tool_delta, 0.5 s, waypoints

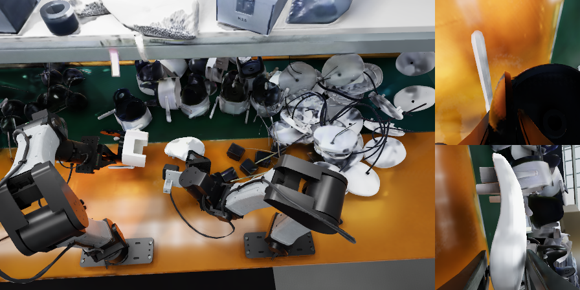R -76 733 390, -33 36 87, 11 -90 41, 30. L -310 713 374, 47 84 27, 9 -35 93, 18. Camera 829, 1 86 51, 100 -1 0

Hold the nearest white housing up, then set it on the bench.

R512468514498499490470 L532497479490480486482
